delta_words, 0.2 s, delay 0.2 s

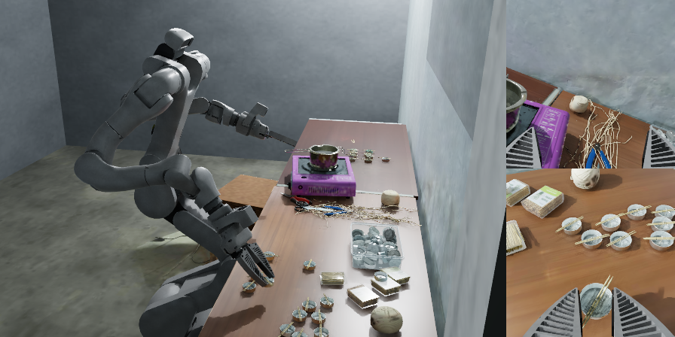R 36 804 1297, 59 74 -32, -48 1 -88, 35. L 162 621 1993, 92 34 -18, -7 -32 -94, 119. Base. Camera 866, 0 34 94, 100 0 0

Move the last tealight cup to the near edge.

R left 7 away 45 ccw 8 close 6 L right 0 B500500500
